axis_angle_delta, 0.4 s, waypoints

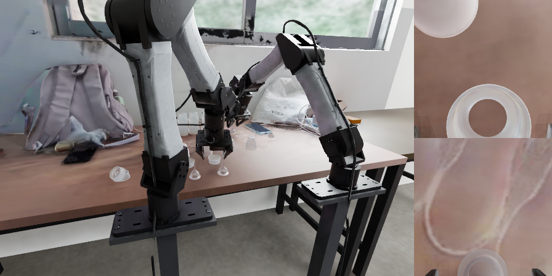R 530 -126 45, 49 10 -86, 19 -98 0, 49. L 239 54 31, 41 -11 -90, -24 -97 1, 67. Camera -369 230 324, 91 -23 -34, -24 -97 0

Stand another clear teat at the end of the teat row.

right position: -0.5 -0.1 -2.8; rotation: -0.11 0.99 0.01 1.6; gripper: 4.8
left position: -0.4 4.4 7.3; rotation: -0.42 0.10 0.90 22.6; gripper: 6.8
